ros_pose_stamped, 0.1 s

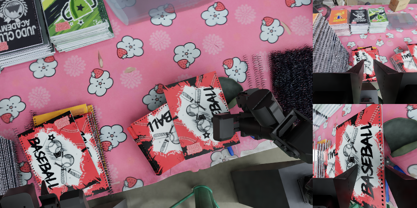R 231 -115 78, 38 51 -77, 2 -84 -55, 49. L 165 306 316, 69 -1 -72, -2 -100 0, 17. Camera 134 84 1066, 18 -4 -98, -24 -97 0
right_pose: {position: {x: 0.2312, y: -0.1148, z: 0.0783}, orientation: {x: -0.940, y: 0.048, z: -0.187, w: 0.282}}
right_gripper: {position: 0.0487}
left_pose: {position: {x: 0.1655, y: 0.3059, z: 0.3157}, orientation: {x: 0.928, y: -0.011, z: 0.373, w: 0.002}}
left_gripper: {position: 0.0175}

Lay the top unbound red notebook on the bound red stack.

right_pose: {position: {x: 0.2327, y: -0.1123, z: 0.0801}, orientation: {x: -0.938, y: 0.052, z: -0.183, w: 0.289}}
right_gripper: {position: 0.0409}
left_pose: {position: {x: 0.1655, y: 0.3059, z: 0.3156}, orientation: {x: 0.928, y: -0.012, z: 0.373, w: 0.002}}
left_gripper: {position: 0.0179}
